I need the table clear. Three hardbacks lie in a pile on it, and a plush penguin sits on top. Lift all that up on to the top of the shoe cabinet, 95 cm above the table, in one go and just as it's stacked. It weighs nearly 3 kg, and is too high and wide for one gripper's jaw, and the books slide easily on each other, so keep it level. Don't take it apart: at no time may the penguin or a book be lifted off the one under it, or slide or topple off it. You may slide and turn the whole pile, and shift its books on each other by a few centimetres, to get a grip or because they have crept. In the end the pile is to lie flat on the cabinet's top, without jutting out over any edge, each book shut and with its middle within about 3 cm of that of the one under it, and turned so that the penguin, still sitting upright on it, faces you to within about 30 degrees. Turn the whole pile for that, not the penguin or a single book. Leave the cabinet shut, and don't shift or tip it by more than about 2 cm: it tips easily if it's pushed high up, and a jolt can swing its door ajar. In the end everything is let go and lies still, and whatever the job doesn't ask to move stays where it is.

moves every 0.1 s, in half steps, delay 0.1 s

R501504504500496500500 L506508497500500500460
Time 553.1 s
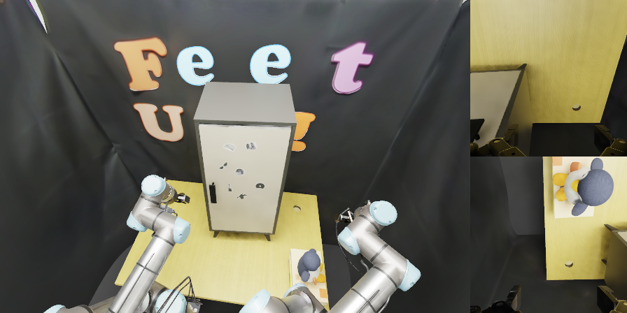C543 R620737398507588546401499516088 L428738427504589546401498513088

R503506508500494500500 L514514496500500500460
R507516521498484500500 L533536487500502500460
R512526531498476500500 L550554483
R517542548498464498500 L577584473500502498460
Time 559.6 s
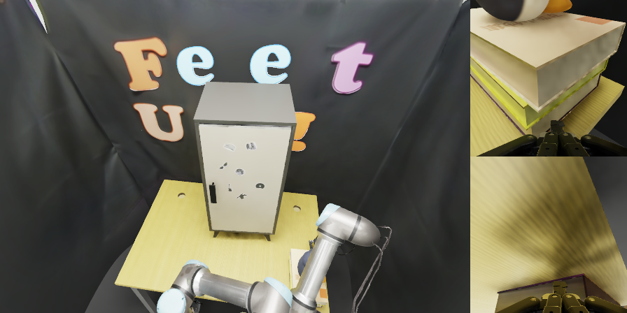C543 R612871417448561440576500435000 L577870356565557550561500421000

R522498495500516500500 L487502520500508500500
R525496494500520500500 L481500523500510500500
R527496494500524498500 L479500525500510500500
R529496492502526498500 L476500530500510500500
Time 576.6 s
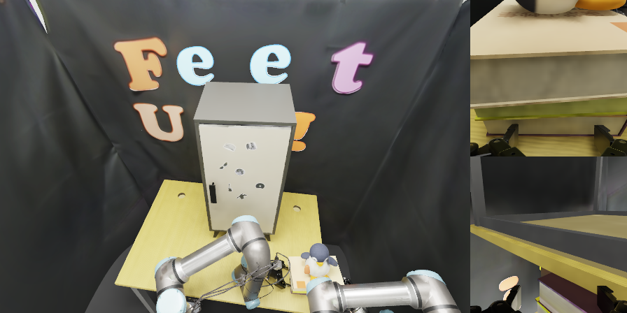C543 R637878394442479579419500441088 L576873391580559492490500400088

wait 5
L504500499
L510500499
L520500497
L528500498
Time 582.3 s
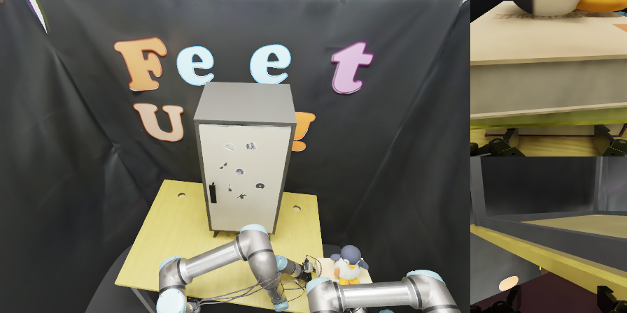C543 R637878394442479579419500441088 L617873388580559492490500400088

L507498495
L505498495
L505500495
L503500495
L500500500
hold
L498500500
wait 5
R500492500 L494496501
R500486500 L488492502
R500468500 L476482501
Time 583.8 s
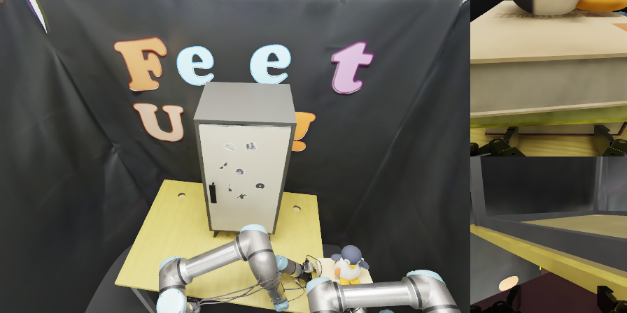C543 R637878394442479579419500441088 L617873387580559492490500400088

R500452502 L466472503
R496426503 L446454505498496500500
R493402505 L430440508
R485376508 L413418510497492505500
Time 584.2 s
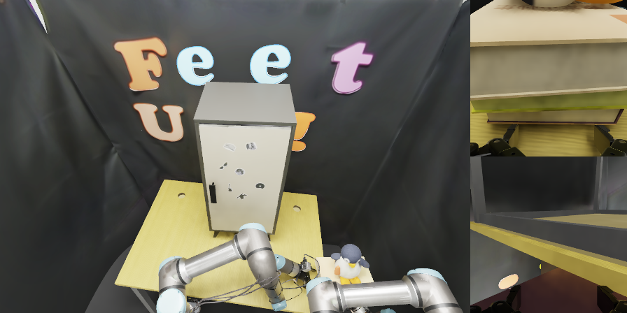C543 R637872394442479579419500441088 L612870388580559492491499400088

R482356513 L398398510495490507500
R472338518 L387376512493486509500
R467324521 L378360511491482511500
R461318524 L376348511490478514500
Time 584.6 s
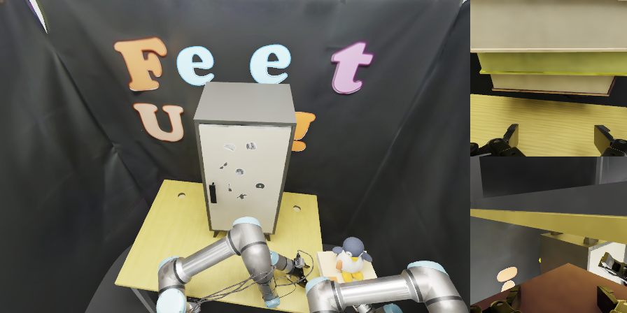C543 R635854396442479579419500441088 L599857389579562494495497400088

R455316524 L376338511490476514500
R451318527 L378332511488474514500
R447318528 L382330510488474516500
R443320528 L384326508488474516500
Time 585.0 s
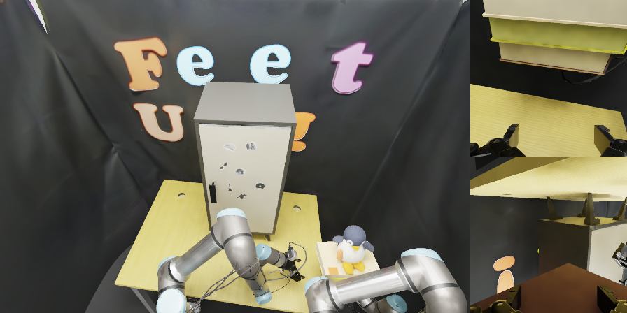C543 R630833399442479579419500441088 L585838390575566499505492400088

R441322528 L386326508488472516500
R439322529 L390324505488472516500
R437324529 L392322505488470516500
R435324527 L394322505488470516500
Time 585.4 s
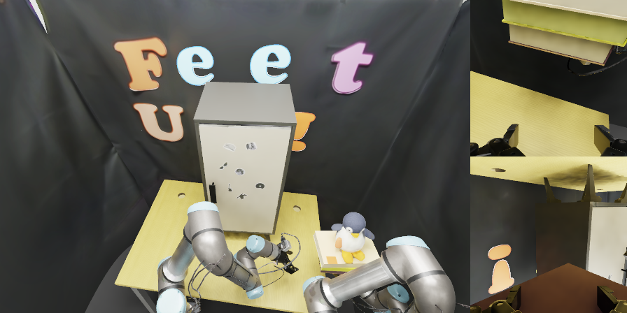C543 R623811402442479579419500441088 L572817392570571504517488402088

R433324527 L395320502488470516500
R431324526 L397318502488470516500
R429322526 L397318502488470516500
R427322526 L399316500488468516500
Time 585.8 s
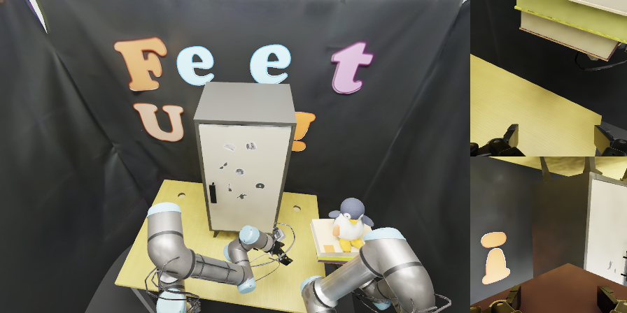C543 R616790405442479579419500441088 L560795392564576509530485406088

R425322525 L401314500488468516500
R423320525 L403312499490468516500
R421318525 L405312499490468516500
R418316523 L405310499492468515500
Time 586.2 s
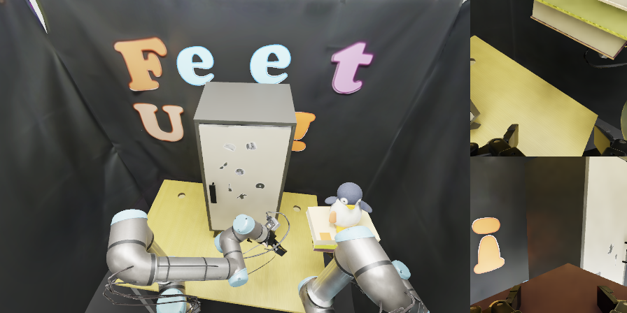C543 R607769409443479579419499441088 L548773393558581513544483412088

R416314522 L407310497492468513500
R414312520 L407310497494468513500
R412310518500502500500 L407310497494468513500
R411310516 L409312497494468513500
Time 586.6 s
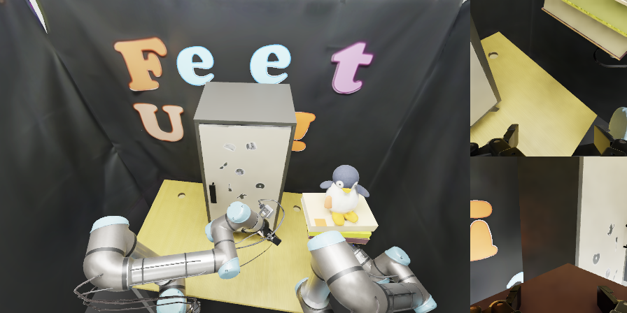C543 R597747412443479579419499441088 L538751392551584518556483419088

R409310517 L411314496495468511500
R407310515 L415316496497470510500
R405310513 L416320493499470510500
R405312511 L418324493501470508500
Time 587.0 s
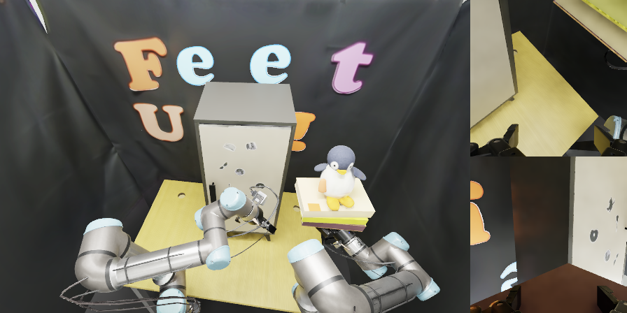C543 R587725414444479580418499442088 L528729392544587522567485427088

R404312509 L421328495501472508500
R406320507 L426338494503474506500
R410328505 L431348496505476505500
R414340504 L439364494505478503500
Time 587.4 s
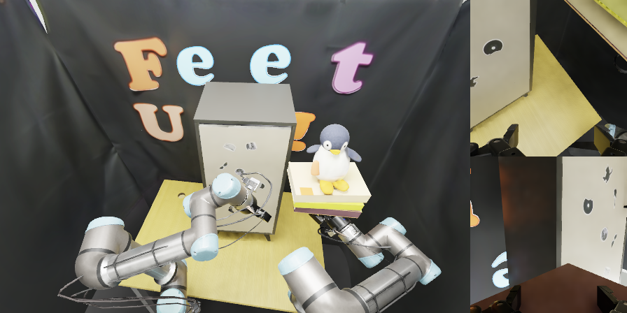C543 R574701415444479580418499442088 L518706392537588528576488436088

R420352503 L445374496506480503500
R424362503 L451386495506482501500
R428368502502500498500 L455392496508482501500
R430372502 L457398496510484501500
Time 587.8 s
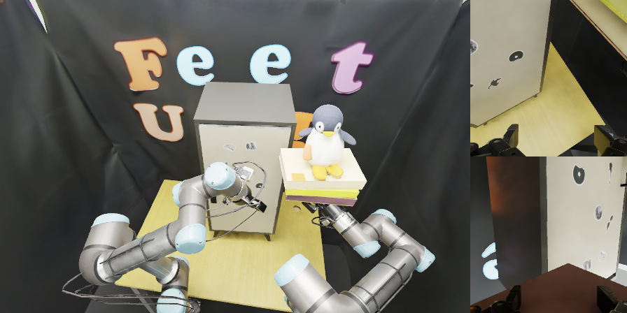C543 R566686415443479580419499442088 L512694391534588533581490442088

R430376504 L459400498510484501500
R428374504 L461400497512484498500
R426372504 L461400497514486498500
R416364504500504500500 L459394498518484496500
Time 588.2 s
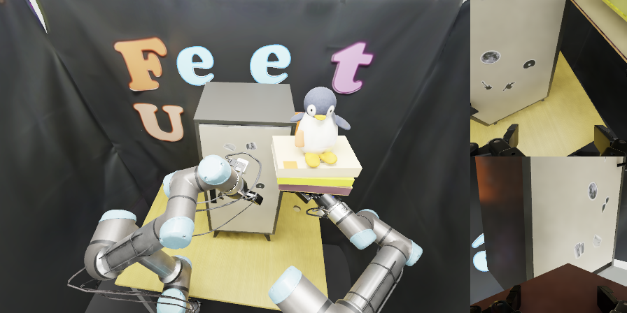C543 R557671416443479579419500442088 L507682391532586539584493447088

R408356503 L459388498522484495500
R394350505 L460384502529484492500
R383346504 L460380504535484491500
R374350509 L465380507540486486500
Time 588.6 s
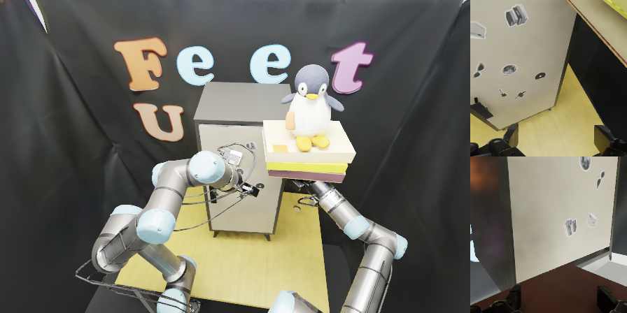C543 R546654417444479580418499443088 L502669390530581549588496452088

R366354511 L467380511546488485500
R369372514501504496500 L476388515548490483500
R372390520 L482396519550492481500
R379412527 L491404523552492479500
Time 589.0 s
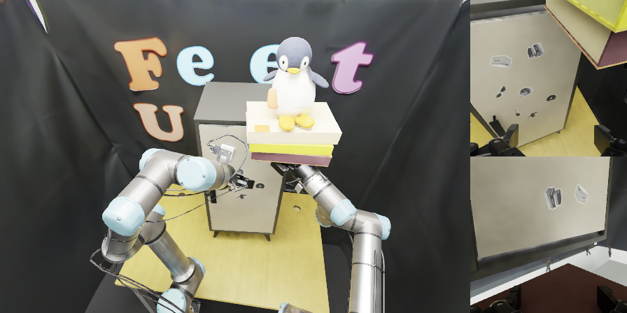C543 R531638419445480581418499443088 L498655392531569565590500457088

R381428533 L496410527552494479500
R385448542 L502414532553494476500
R386462550 L505414536553494476500
R391480560 L508416539553494476500
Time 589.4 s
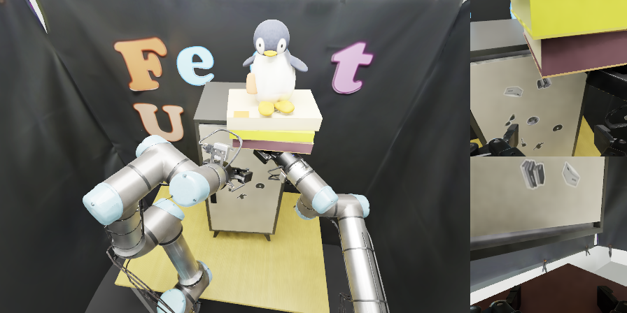C543 R517631424445481581417499444088 L497645395533550580592502461088

R396494565 L510416543551494477500
R412504563 L509426539544494480500
R425508557504502501500 L511434535536494483500
R445506542 L508450527527496488500
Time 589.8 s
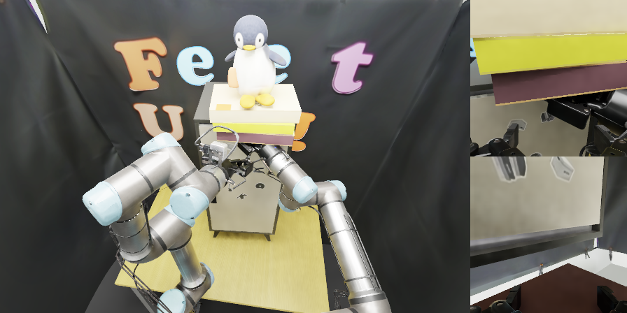C543 R505632433445481582417499444088 L498635400534530589593501464088

R460502532 L505462522519496491500
R474496518 L504474516513498494500
R487490506 L501484510508498497500
R494488499 L501492506
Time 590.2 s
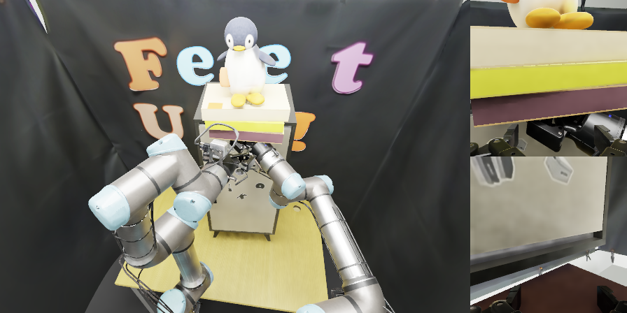C543 R500634438446481582417499445088 L499631403533522592594501466088

R497484494 L500496502
R499484492
R501484490
R501484490
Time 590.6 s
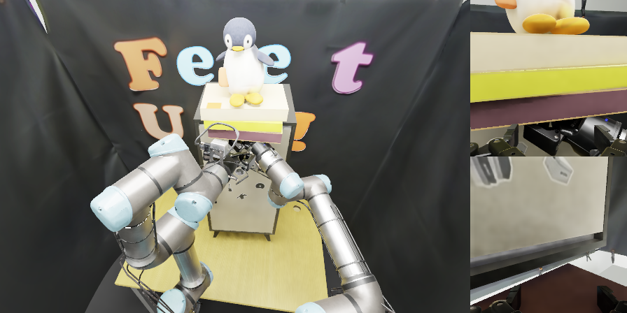C543 R499634438446481582417499445088 L499631403533521592594501466088

R503484490
R503484490
R503484492 L500500502
R503486492
R503486492 L503502506500498500500
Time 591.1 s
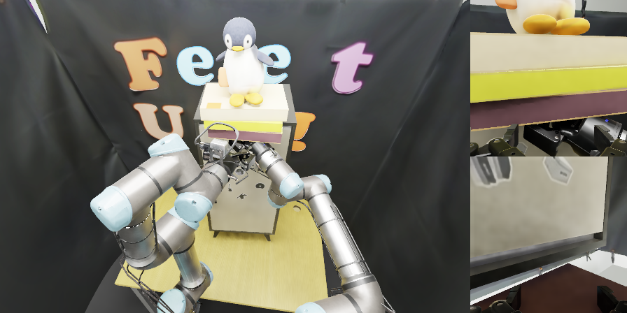C543 R499634438446481582417499445088 L499631403533521592594500466088

R503488494 L503504510498496500500
R503492495 L506506515498494500500
R506496497 L509506519498492500500
R506502499 L511508523498488500500
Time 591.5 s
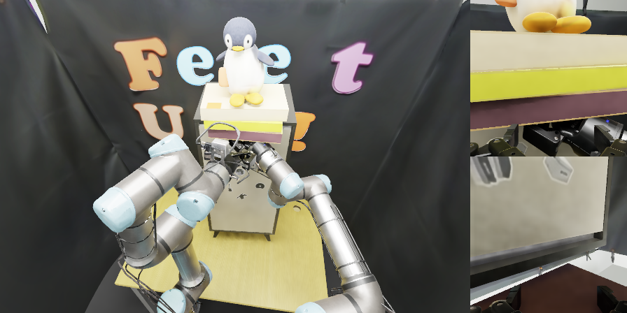C543 R500634438446481582417499445088 L500631404532522592595500467088

R506504501 L513508524498488500500
R506508501 L516510528498484500500
R506510501 L516512528498484500500
R506516501 L516512530498482500500
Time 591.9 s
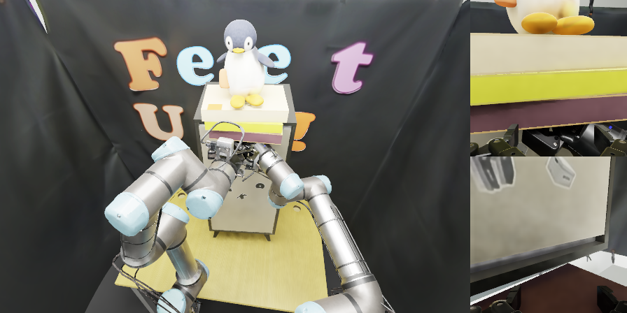C543 R500637439446481582417499445088 L502632407527522594596500473088

R506518499 L516514530496480501500
R504518497 L514512526496482501500
R504516497 L513512522496484501500
R503510495 L510508517498488500500
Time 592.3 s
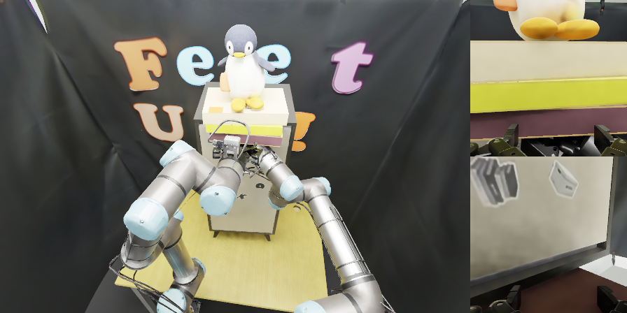C543 R500640440446481582417499445088 L504634411519524595598500481088

R503504494 L508508511498490502500
R503502494 L505504507500494502500
R501498494 L503504504
R501496494
